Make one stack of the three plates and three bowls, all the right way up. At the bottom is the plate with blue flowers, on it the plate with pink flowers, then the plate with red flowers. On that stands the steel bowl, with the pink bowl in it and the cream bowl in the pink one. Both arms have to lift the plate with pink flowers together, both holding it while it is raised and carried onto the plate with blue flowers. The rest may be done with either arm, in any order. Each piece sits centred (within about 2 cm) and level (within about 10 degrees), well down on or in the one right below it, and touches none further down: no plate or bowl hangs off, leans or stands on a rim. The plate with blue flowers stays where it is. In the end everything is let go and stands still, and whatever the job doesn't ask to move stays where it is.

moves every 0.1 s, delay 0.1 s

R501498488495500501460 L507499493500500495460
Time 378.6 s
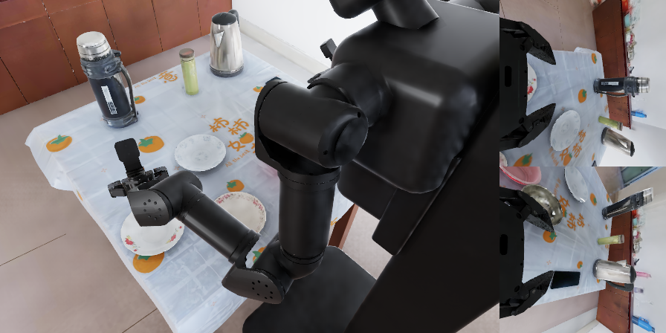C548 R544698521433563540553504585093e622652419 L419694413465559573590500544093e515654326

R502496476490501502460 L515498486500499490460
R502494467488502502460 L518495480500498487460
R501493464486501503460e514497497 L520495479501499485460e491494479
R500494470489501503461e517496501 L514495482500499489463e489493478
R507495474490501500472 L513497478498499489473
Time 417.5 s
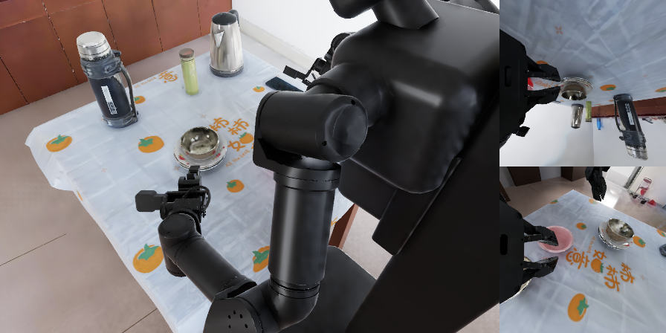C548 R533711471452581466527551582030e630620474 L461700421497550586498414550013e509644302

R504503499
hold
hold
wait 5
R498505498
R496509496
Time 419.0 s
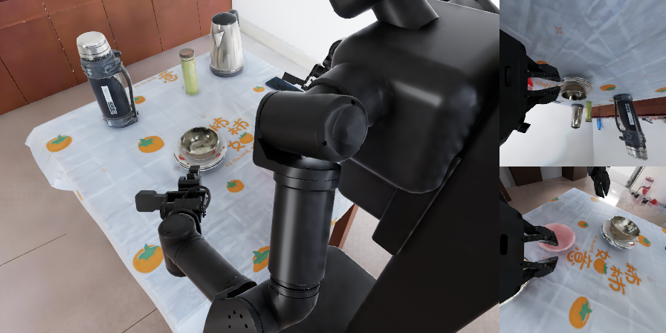C548 R532716469453581466527550582030e628622473 L461700421497550586498414550013e509644302

R497507496
R498505497
R499502498
hold
hold
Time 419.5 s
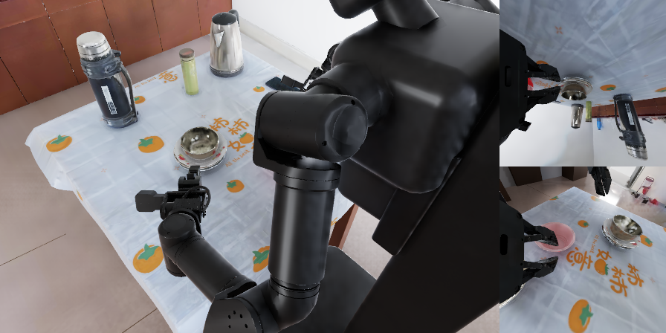C548 R531717468453581466527550582030e627624472 L461700421497550586498414550013e509644302

R499501499500500500470
R499501499500500500470
R500501500500500500478
R500500500500500500495
R500500500500500500495
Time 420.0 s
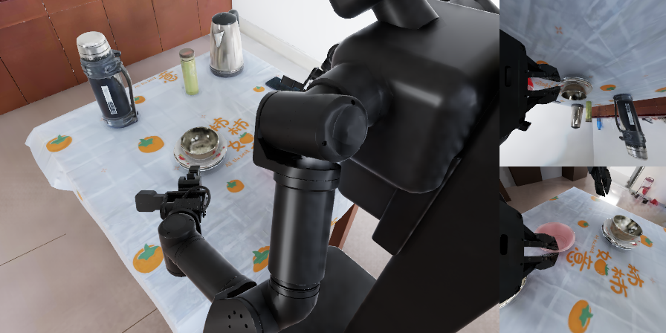C548 R531717468453581466527550582006e628623473 L461700421497550586498414550013e509644302

R500500500500500500495
R500492500
R500483500
R500472501501502500495
R500468502501505500495
R501479501501503500495
R503494500
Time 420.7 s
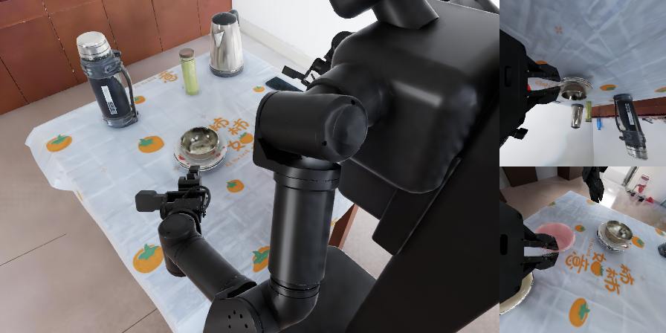C548 R531707468452582469531549581006e630621473 L461700421497550586498414550013e509644302

R502499499
hold
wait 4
R495486501500501500495
R491471501500502500495
R472463505502507501495
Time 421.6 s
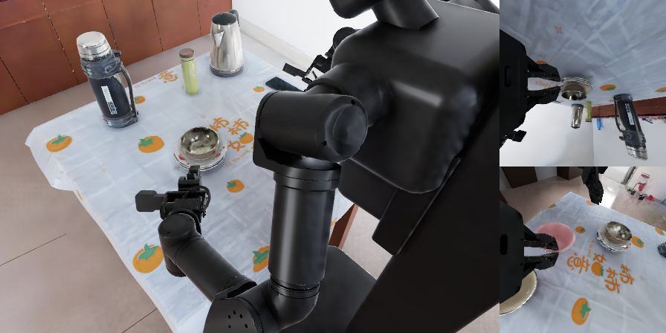C548 R529700468452583470535549580006e629621474 L461700421497550586498414550013e509644302

R459464508503512500495
R455473503501511501495
R457482503501510501495
R460488503501509500495
R472491499500505500495
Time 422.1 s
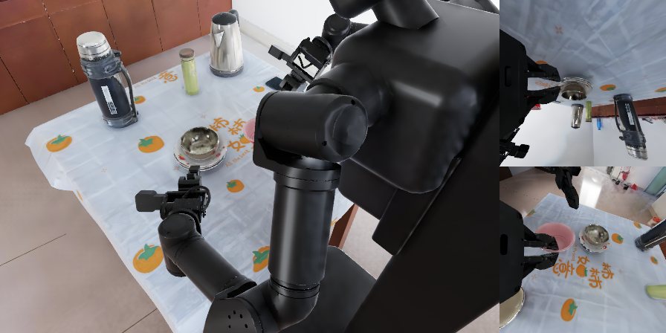C548 R512691470449584481549546574006e621624474 L461700421497550586498414550013e509644302

R472493500501506501495
R467494504502509500495
R461493499500509500495
R472494499500505500495
R471496500501505500495
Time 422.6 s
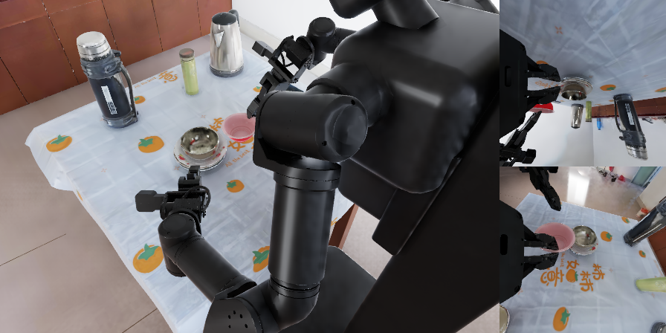C548 R498688470448584488557545569006e610629472 L461700421497550586498414550013e509644302

R466497503501508500495e470511490
R459496499501509500495e465512488
R471496498500506500495
R472499497500505500495
R467504502501508500495
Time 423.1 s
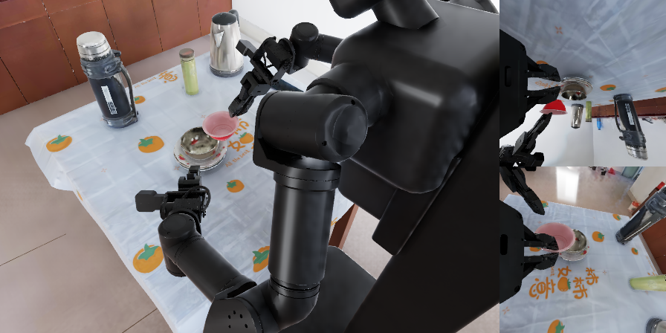C548 R482688472448585498568542560006e596632467 L461700421497550586498414550013e509644302

R460504499501508500495
R473502498500505500495
R479509498501506500495
R481519500501507499495
R482521494500506499495
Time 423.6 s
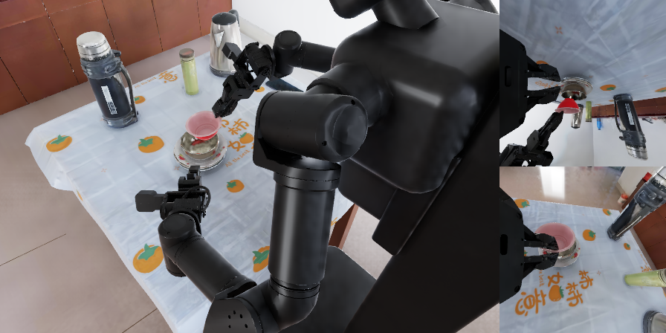C548 R470694472449586506575541552006e587634463 L461700421497550586498414550013e509644302

R485517496500505500495
R490510497500503500495
R496511497
R498511498
R499510499e500497504
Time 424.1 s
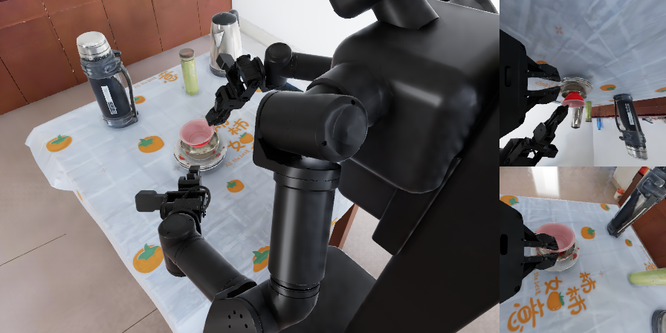C548 R467699471449586508577541549006e583635460 L461700421497550586498414550013e509644302

R499509498500501500495e501497505
R500508502
R500507503
R500507502
R499505501
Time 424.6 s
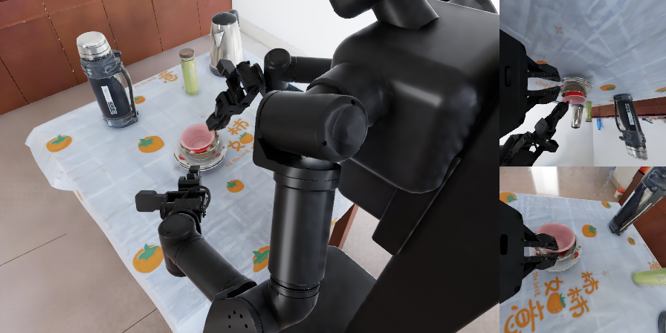C548 R467703471450586509577540549006e582634461 L461700421497550586498414550013e509644302

R499503500
hold
hold
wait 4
R500500501500501500514
R501500501500501500509
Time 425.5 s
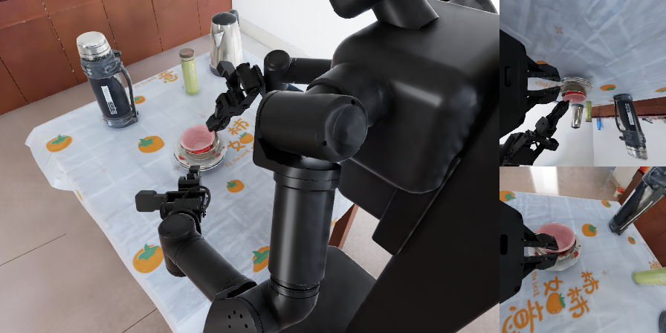C548 R467704471450586509577540549006e583634461 L461700421497550586498414550013e509644302

R504493502500500500507
R506486503
R518483506
R529484506
R538492506499501498500
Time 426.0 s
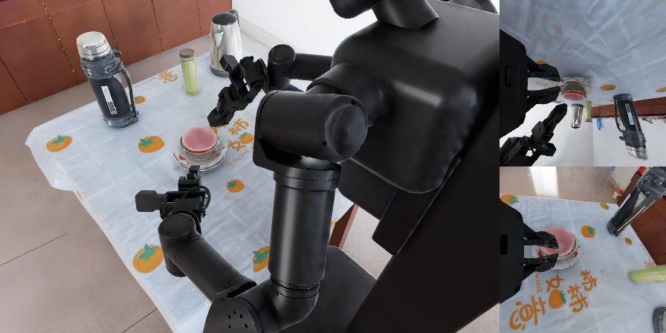C548 R474697472449586509577541548013e590635463 L461700421497550586498414550013e509644302

R540498505
R541500504499502498500
R528502503
R527503503
R532502502499501499500
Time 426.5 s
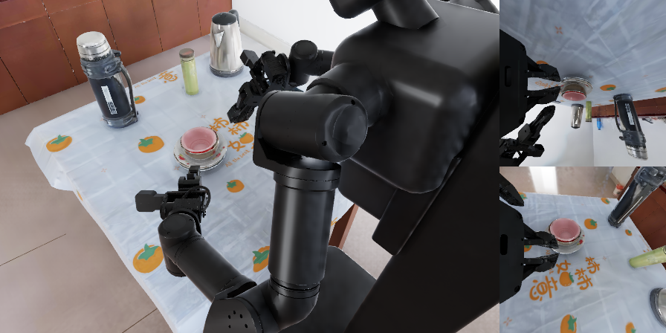C548 R489696474451587508579540547013e605636465 L461700421497550586498414550013e509644302

R540503504
R527503503499501499500
R528504503499502498500
R533503502
R540505504499502498500
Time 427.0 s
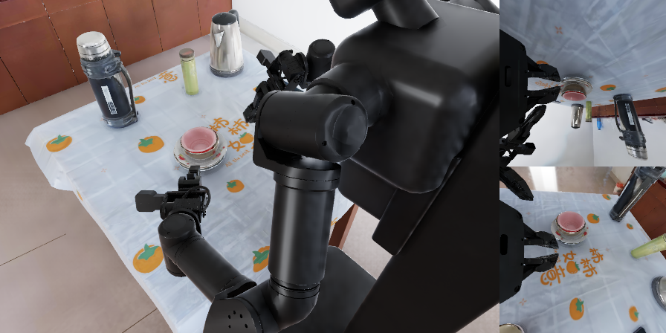C548 R504697475453588508580539544013e618634465 L461700421497550586498414550013e509644302

R527504502
R527504502499501499500
R532503502498501499500
R542506504499502498500
R527504503
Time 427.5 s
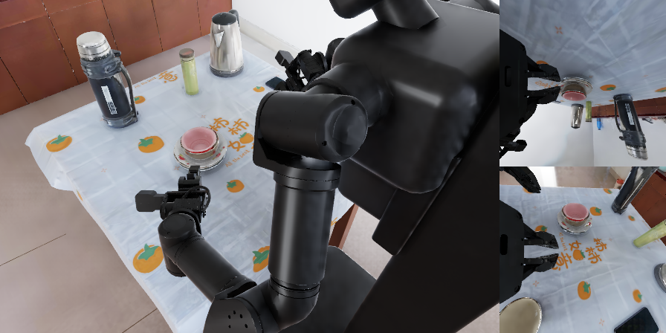C548 R519699476454589507582539542013e631629465 L461700421497550586498414550013e509644302

R528505501499500498500
R532504501498501498500
R541506504499501497500
R527505502
R528505502500501498500
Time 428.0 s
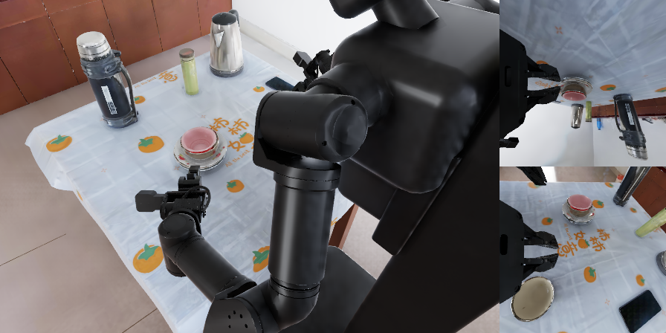C548 R532700477456590505583538541013e643622465 L461700421497550586498414550013e509644302

R533504501499502499500
R542507502
R529506501e518485496
R529506500499501497500e516485497
R532505500
